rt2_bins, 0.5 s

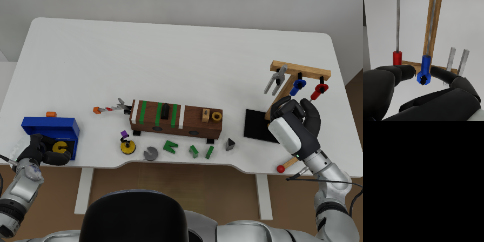R 347 -359 240, 94 -35 0, 35 93 -12, 23, tips -11 92 190, -11 131 193, -17 98 120, -37 101 116, -58 102 120. L 324 304 19, 39 -36 -85, 67 74 0, 50, tips -6 71 202, -4 136 206, 5 92 125, 26 97 121, 46 100 126. Camera -22 -13 868, 45 -7 -89, -5 -100 5

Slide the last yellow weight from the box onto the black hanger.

0 128 128 128 128 128 128 186 128 128 128 128 128 128 128 128 128 128 128 128 128 128 128 128 128 128 128 128 129 170 128 128 128 128 126 127 128 128 128 128 128 128 128 128 128
